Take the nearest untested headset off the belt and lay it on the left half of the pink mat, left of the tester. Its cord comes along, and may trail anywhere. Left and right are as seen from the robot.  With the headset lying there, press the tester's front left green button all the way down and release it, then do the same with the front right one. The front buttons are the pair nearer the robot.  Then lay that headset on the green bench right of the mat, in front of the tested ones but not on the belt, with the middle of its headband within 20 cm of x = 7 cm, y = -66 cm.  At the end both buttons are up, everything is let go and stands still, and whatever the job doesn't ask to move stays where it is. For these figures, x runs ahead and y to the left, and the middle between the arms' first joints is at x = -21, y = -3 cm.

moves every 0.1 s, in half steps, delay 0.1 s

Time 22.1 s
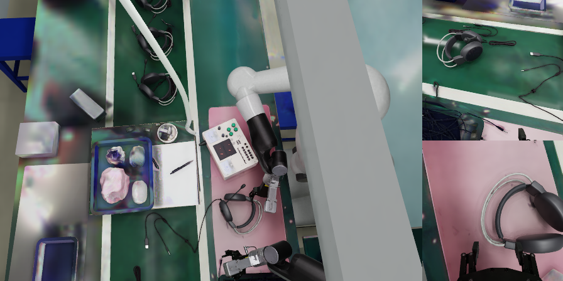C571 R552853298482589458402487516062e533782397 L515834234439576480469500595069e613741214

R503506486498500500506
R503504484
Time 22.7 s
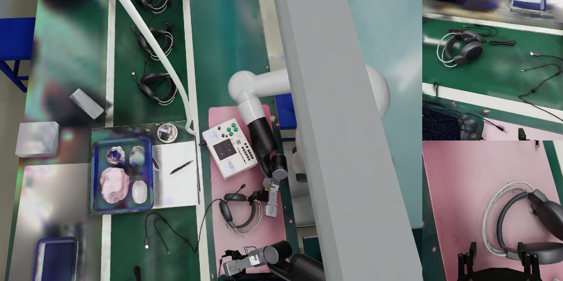C571 R552854294481588457402487516068e534784395 L515834234439576480469500595069e613741214

hold
hold
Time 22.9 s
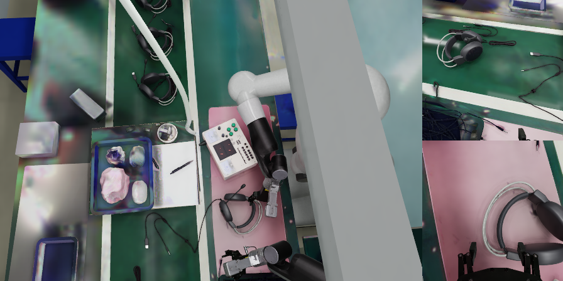C571 R552854294481588457402487516068e534784394 L515834234439576480469500595069e613741214

R501512494500502500500
R500522488500504500500
R500536480500506498500
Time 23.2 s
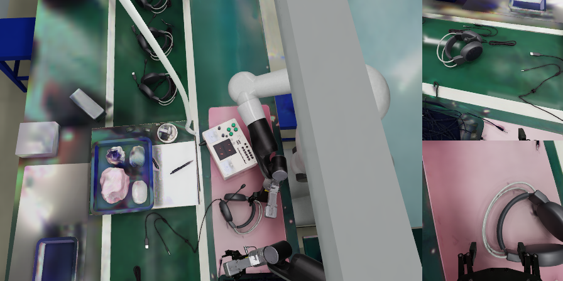C571 R552855293481588457402487516068e534784393 L515834234439576480469500595069e613741214

R499544473500508498500
R499548473e524542480
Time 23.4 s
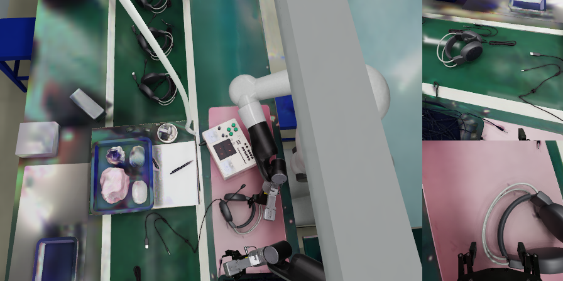C571 R552859291480588458403487519068e535787391 L515834234439576480469500595069e613741214

R496550475e525544484
R497542481
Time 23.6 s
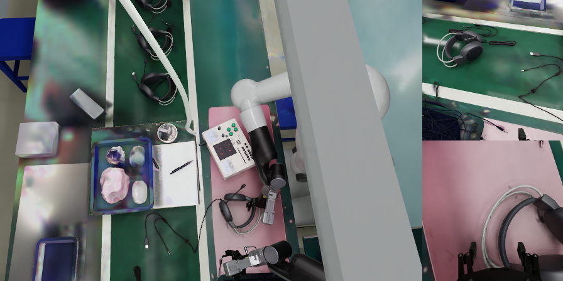C571 R551864288479588458403487520068e538790389 L515834234439576480469500595069e613741214

R499532486
R499516492500500500460
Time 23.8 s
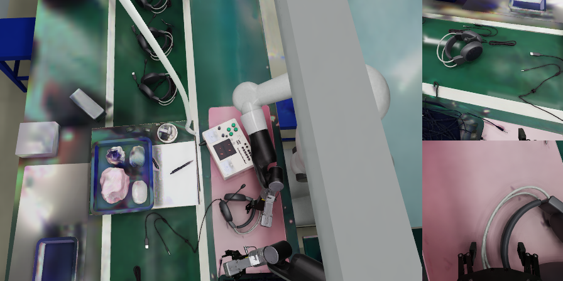C571 R550868286480589458403487520068e539793388 L515834234439576480469500595069e613741214

R500504498500500500460e506512501
R500500498498500500460e506510503
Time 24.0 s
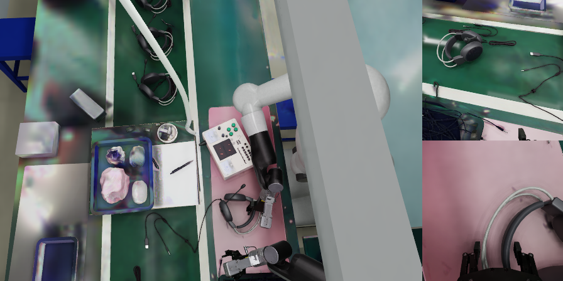C571 R550870286480589458403487520050e540793387 L515834234439576480469500595069e613741214

R500500500498502500460
R500500502500502500460
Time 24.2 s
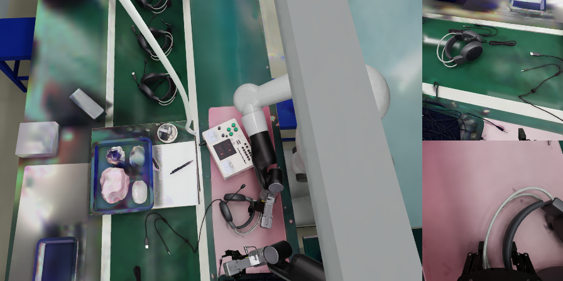C571 R550869285480588458403487519043e540794387 L515834234439576480469500595069e613741214

R500500502500502500460
R498486500
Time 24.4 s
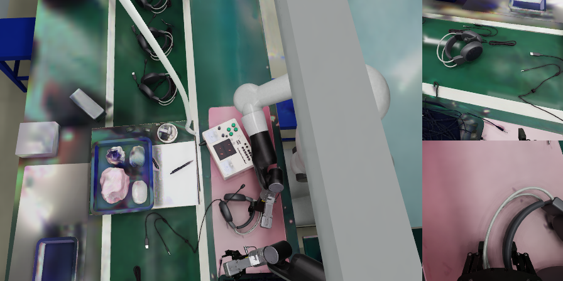C571 R551869286480588458403487520043e540794387 L515834234439576480469500595069e613741214

R498472502
R492444499
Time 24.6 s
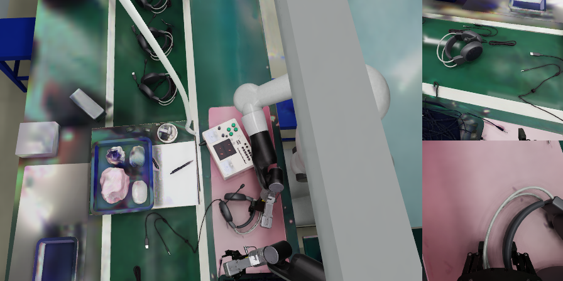C571 R551868286480589458403488520043e540794387 L515834234439576480469500595069e613741214

R490426498
R487414504
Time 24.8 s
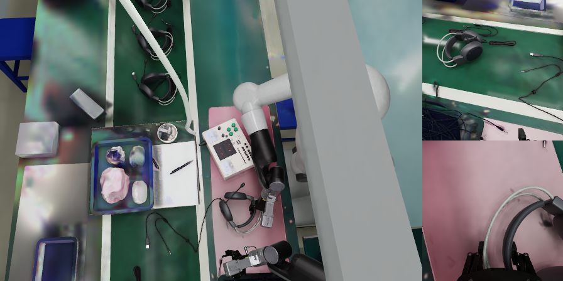C571 R551862286480589459403488520043e539793388 L515834234439576480469500595069e613741214

R487414514
R483420525
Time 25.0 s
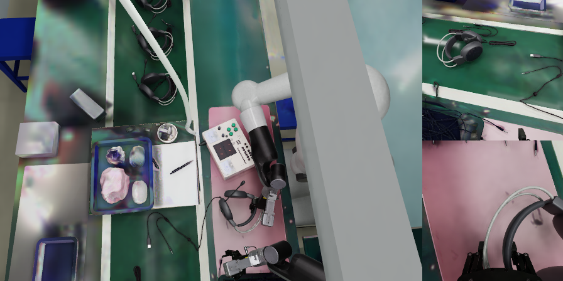C571 R550854287481589459403488520043e537790389 L515834234439576480469500595069e613741214

R482428533
R484446532e473442528
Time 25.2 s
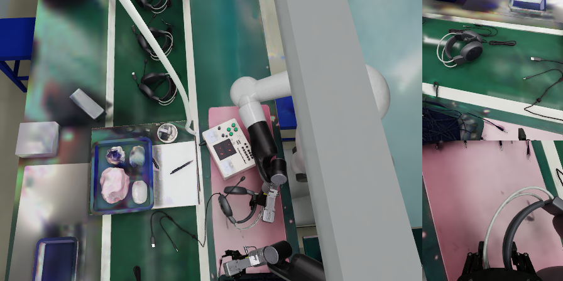C571 R549847290481589458403488520043e535787392 L515834234439576480469500595069e613741214

R485462524e474438520
R487480514
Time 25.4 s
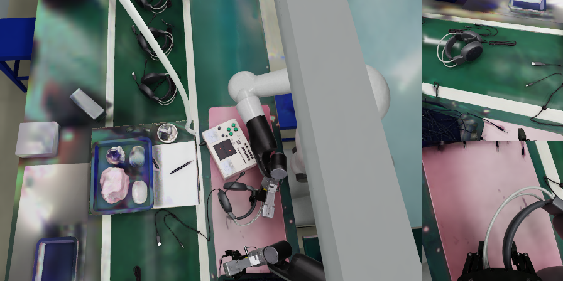C571 R549842293481589458403489521043e533782395 L515834234439576480469500595069e613741214

R493492503
hold
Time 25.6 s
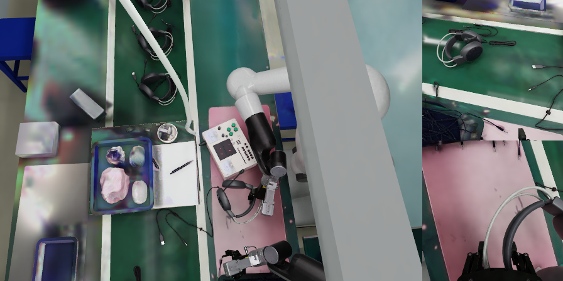C571 R548840294480589458403487520043e532779396 L515834234439576480469500595069e613741214

hold
hold
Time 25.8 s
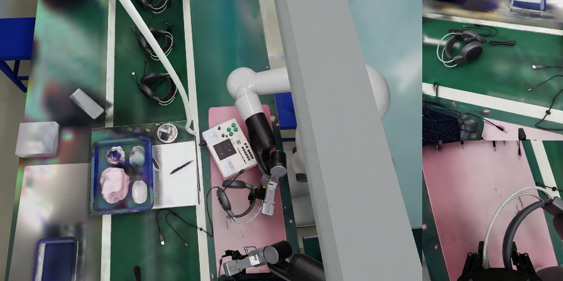C571 R548840295480589458403487520043e532779396 L515834234439576480469500595069e613741214

hold
R495498517500498500490
R494496533500494500490
R488498555500492500490
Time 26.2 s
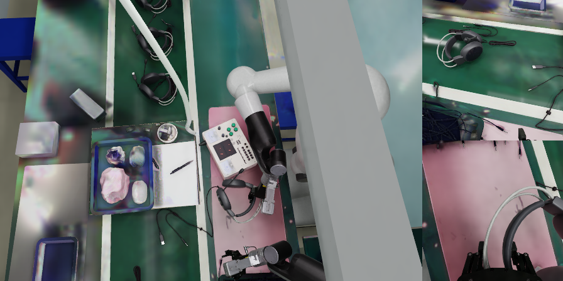C571 R548840296481589458403488519043e532778398 L515834234439576480469500595069e613741214

R486496567500492500490e495462574
R484498574500492500490e498452579
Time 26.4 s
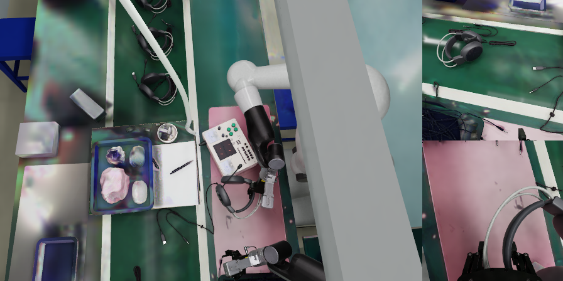C571 R547840302483588457402488515043e532777405 L515834234439576480469500595069e613741214

R478496573502492502490
R482498576502492500490
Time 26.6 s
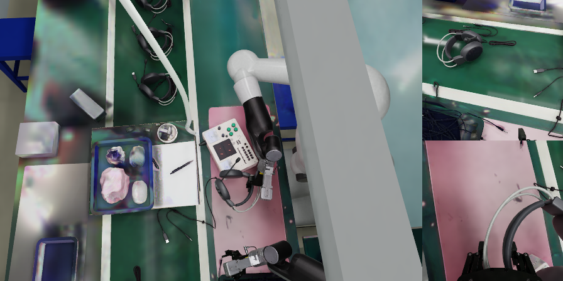C571 R546840309484588456401488512043e532772413 L515834234439576480469500595069e613741214

R484496574500492500490
R484498574502492500490e522454579
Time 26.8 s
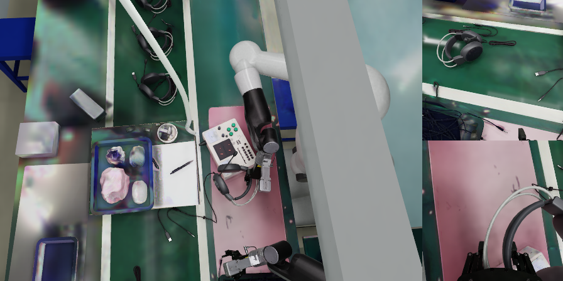C571 R545839316486588455401488508043e533769421 L515834234439576480469500595069e613741214

R484498574502492502490e527448574
R480496574500492502490
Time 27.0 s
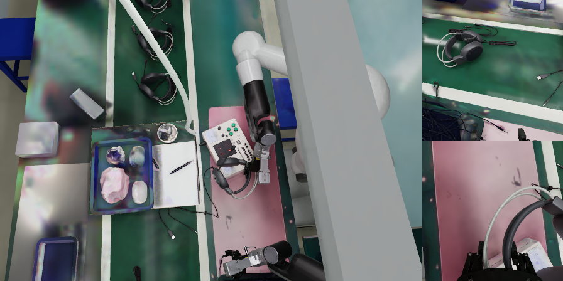C571 R544839324487589455401488504043e536765429 L515834234439576480469500595069e613741214

R484498576500494500490
R482496576502494500490
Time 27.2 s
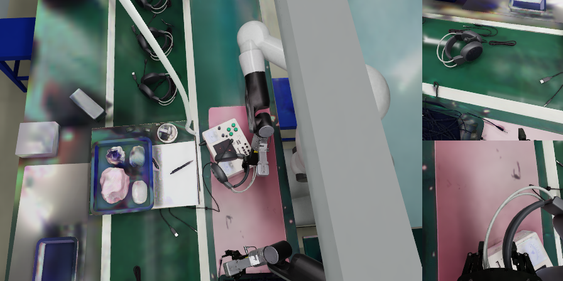C571 R542839331489588454401488500043e540761437 L515834234439576480469500595069e613741214

R485496572502494500490
R485496572500496502490
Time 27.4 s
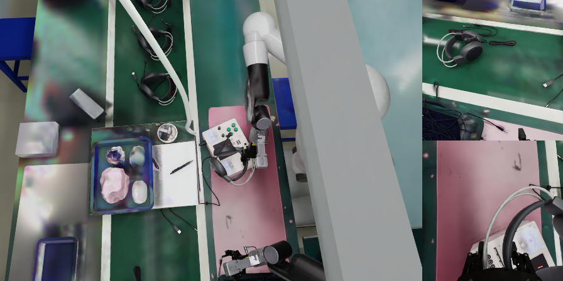C571 R541839338490589455401488497043e545757444 L515834234439576480469500595069e613741214

R488498575500496500490
R488498575500498500490
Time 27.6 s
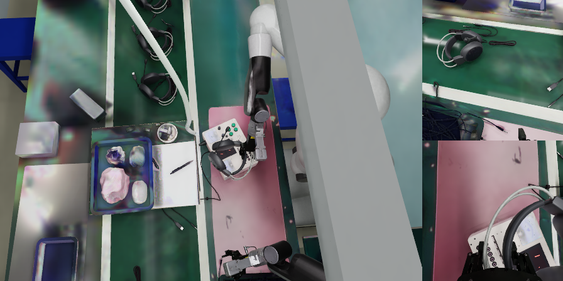C571 R540839346491589454401487494043e551754451 L515834234439576480469500595069e613741214

R487496573500498500490
R489496571
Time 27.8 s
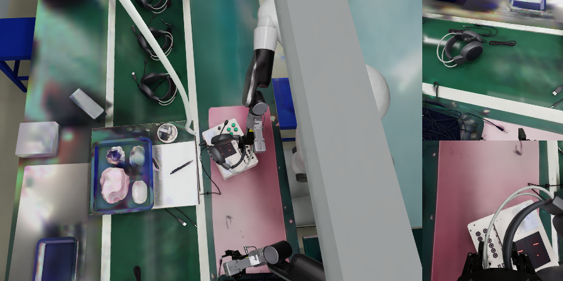C571 R539838353492589454401487492043e558752457 L515834234439576480469500595069e613741214

R487496571500500500490
R491498572
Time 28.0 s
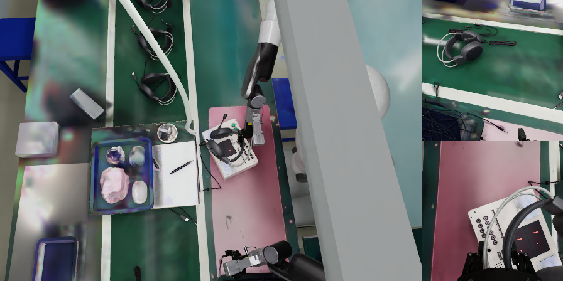C571 R539838360493589454401488491043e565752461 L515834234439576480469500595069e613741214

R491498574e592520539
R491498574e594524533
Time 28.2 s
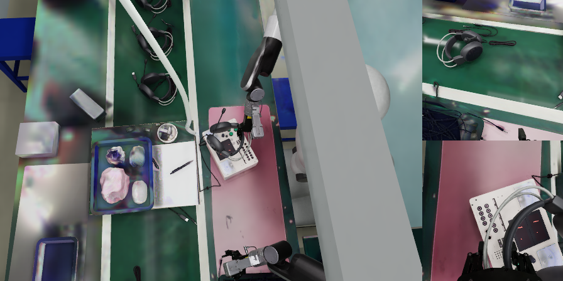C571 R538838368494589454401488490043e574752465 L515834234439576480469500595069e613741214

R493500572
R493502572
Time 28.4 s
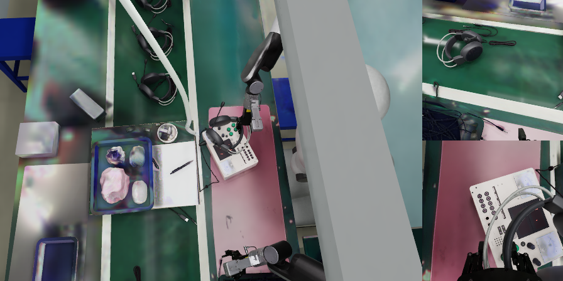C571 R537838375494589454401488490043e583755468 L515834234439576480469500595069e613741214

R493502574
R493504574500506500490
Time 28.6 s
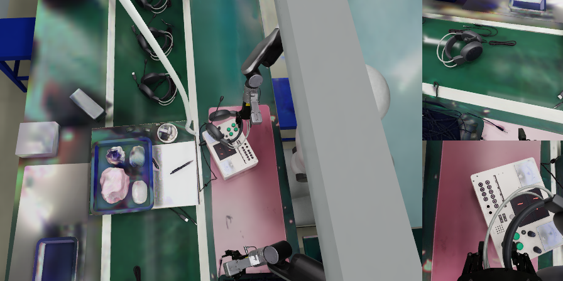C571 R537838382494589454401488490043e591756470 L515834234439576480469500595069e613741214

R491506574500508502490
R491506572500508502490
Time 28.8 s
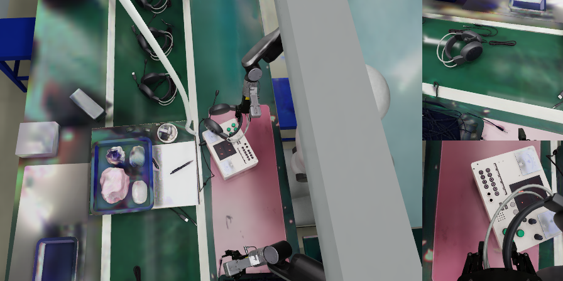C571 R537839390493589454401488491043e598758471 L515834234439576480469500595069e613741214

R493506572500508500490
R495508574500508500490
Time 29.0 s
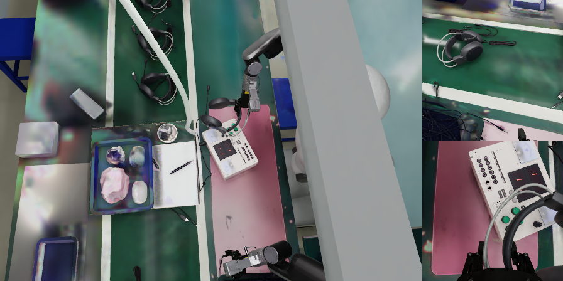C571 R536839397492589454401487493043e604759471 L515834234439576480469500595069e613741214

R493510574500508500490
R495512574500510498490e529490497
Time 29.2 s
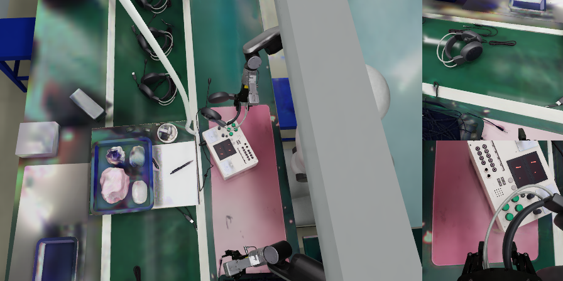C571 R535840404491589454401487495043e609760470 L515834234439576480469500595069e613741214

R493512574500510498490e523486496
R496516575500510498490
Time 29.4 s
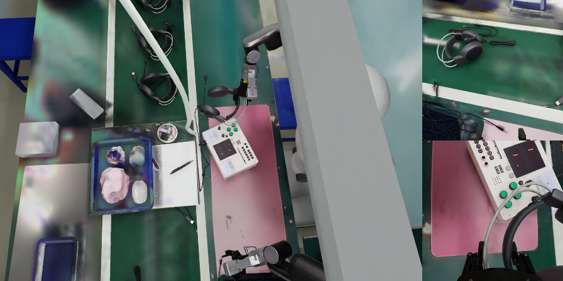C571 R534841411489588455401487498043e612759470 L515834234439576480469500595069e613741214

R496514575500510500490
R494514576500510500490
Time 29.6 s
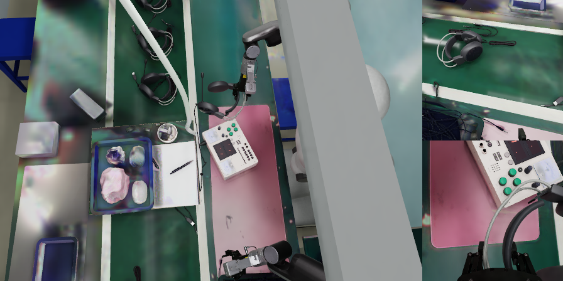C571 R534842418489588455401487500043e614759470 L515834234439576480469500595069e613741214

R494514576500510500490
R495514574500510498490e504484501
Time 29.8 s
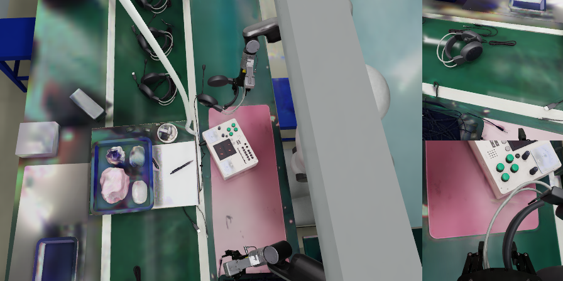C571 R533844426487588455401487503043e615759469 L515834234439576480469500595069e613741214

R497514573500510498490e498480502
R497514571502510498490
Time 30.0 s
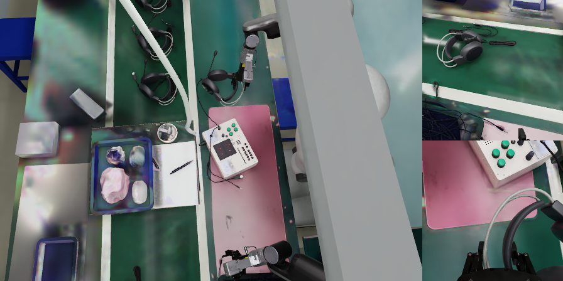C571 R533845433486588455401487506043e616758469 L515834234439576480469500595069e613741214

R497514571500510498490
R495514572500508500490
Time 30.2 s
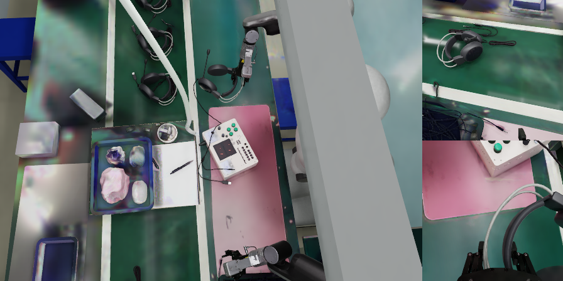C571 R532846441484588456401487510043e615757469 L515834234439576480469500595069e613741214

R497514571500508500490
R498514569500508498490
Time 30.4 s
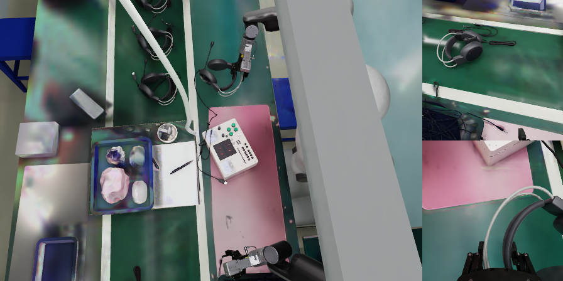C571 R532848448483588456402487512043e614757469 L515834234439576480469500595069e613741214

R495514570500508498490e477486504
R493514570500508500490e473486505
